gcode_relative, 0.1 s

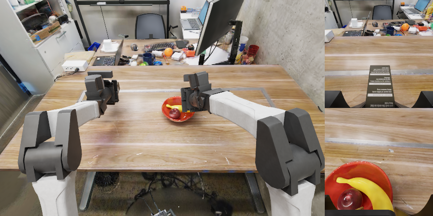R 541 -88 80, 73 7 -68, 10 -100 -1, 55. L 628 285 91, 93 -2 -37, -2 -100 -1, 37. Camera 25 36 634, 69 1 -73, 0 -100 -2

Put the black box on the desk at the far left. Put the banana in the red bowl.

T1 G91 G1 X-0.9 Y-0.3 Z7.5 A0.1 B-0.2 C-0.1 S54.1
T2 G91 G1 X2.4 Y11.3 Z-7.5 A-0.2 B-0.2 C0.9 S0.0
